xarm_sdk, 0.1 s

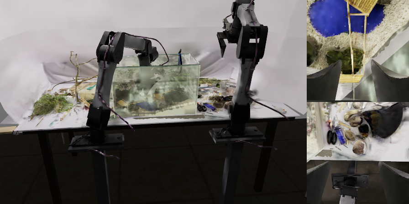R 277 -352 301, 47 1 -88, 1 -100 -1, 87. L 289 97 105, 2 -13 -99, -86 -51 5, 53. Camera -911 157 578, 91 -9 -40, -10 -100 0
right.set_servo_cartesian([277.0, -351.6, 300.7, -179.3, -27.9, 0.2])
right.set_gripper_position(850)
left.set_servo_cartesian([289.1, 96.5, 105.2, 177.4, -7.0, -59.1])
left.set_gripper_position(519)

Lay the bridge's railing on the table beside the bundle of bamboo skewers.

right.set_servo_cartesian([277.1, -351.6, 300.9, -179.3, -27.9, 0.2])
left.set_servo_cartesian([289.1, 95.7, 101.9, 177.0, -6.5, -59.6])
left.set_gripper_position(523)
